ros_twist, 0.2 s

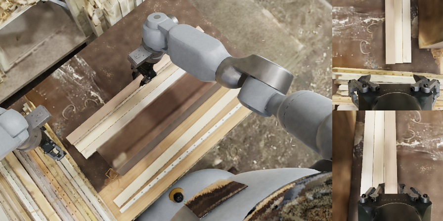R 520 -81 52, 1 33 -95, 98 17 7, 30. L 462 244 134, 2 -14 -99, -99 -16 0, 102. Camera 113 60 1246, 22 -14 -97, -54 -84 0

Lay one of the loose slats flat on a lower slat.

right_twist: {linear: {x: -0.001, y: 0.002, z: -0.025}, angular: {x: 0.00, y: 0.00, z: 0.00}}
right_gripper: {position: 0.000}
left_twist: {linear: {x: 0.000, y: 0.000, z: 0.000}, angular: {x: 0.00, y: 0.00, z: 0.00}}
left_gripper: {position: 0.102}
